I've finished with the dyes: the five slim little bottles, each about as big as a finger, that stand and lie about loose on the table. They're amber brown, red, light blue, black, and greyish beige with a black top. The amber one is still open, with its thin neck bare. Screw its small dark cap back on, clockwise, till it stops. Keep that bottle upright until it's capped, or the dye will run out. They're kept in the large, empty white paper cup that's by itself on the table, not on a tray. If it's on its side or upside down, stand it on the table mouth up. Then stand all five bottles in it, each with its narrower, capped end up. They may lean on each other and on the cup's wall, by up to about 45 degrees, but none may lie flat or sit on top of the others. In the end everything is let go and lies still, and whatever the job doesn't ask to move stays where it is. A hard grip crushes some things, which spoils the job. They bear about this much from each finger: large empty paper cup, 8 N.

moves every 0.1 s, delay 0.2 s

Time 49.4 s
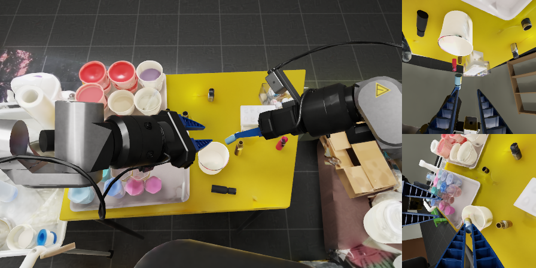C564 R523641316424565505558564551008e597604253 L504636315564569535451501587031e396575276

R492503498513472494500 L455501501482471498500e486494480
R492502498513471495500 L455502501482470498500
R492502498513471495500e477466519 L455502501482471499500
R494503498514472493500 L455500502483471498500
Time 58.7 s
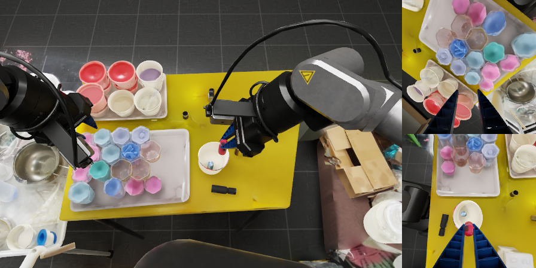C564 R514644312450586497494500600012e588573262 L439637317520597516425526439031e384565256

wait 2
R492501501
R483502502
R477507502
R479511503
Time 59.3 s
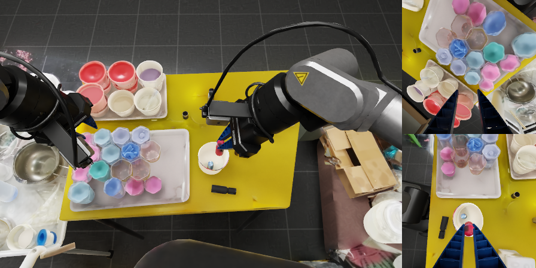C564 R512645312450586496494501600012e586574263 L439637317520597516425526439031e384565256

R488518501
R496524500
R501527499
R500527499
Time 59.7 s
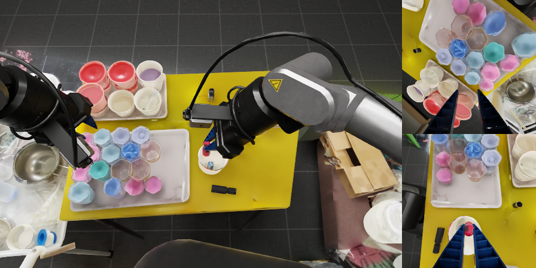C564 R505650313450586497494500600012e582576266 L439637317520597516425526439031e384565256

R499522497
R498518494e503514500
R497514493e503512499
R496512493
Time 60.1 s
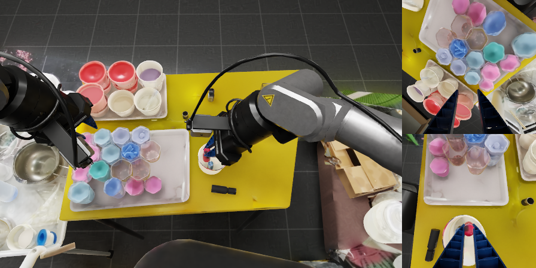C564 R505660313450587497494500600012e581581267 L439637317520597516425526439031e384565256

R497506497500500500514
R499503498500500500510
R499501499500499500506
hold
